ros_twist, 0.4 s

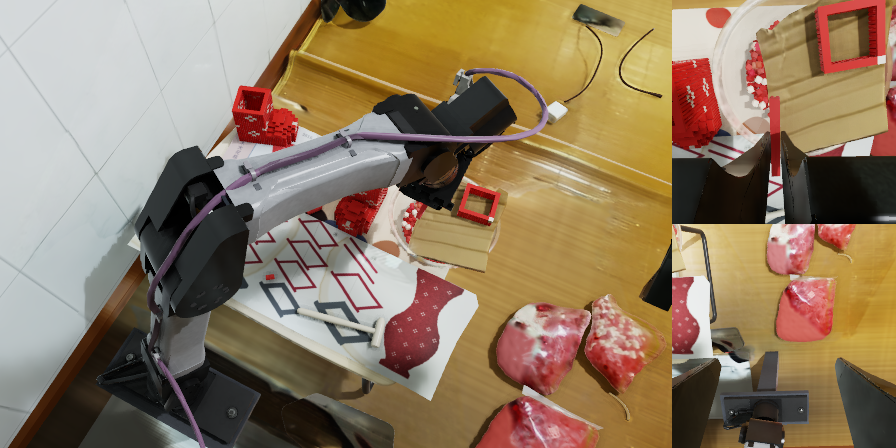R 277 -279 312, 50 -2 -86, -3 -100 0, 87. L 385 12 137, 50 -7 -87, -9 -100 3, 7. Camera -20 -21 800, 41 18 -89, 44 -90 1

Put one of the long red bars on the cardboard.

right_twist: {linear: {x: 0.000, y: 0.000, z: 0.000}, angular: {x: 0.00, y: 0.00, z: 0.00}}
right_gripper: {position: 0.087}
left_twist: {linear: {x: -0.012, y: -0.105, z: -0.038}, angular: {x: -0.03, y: 0.00, z: 0.14}}
left_gripper: {position: 0.000}
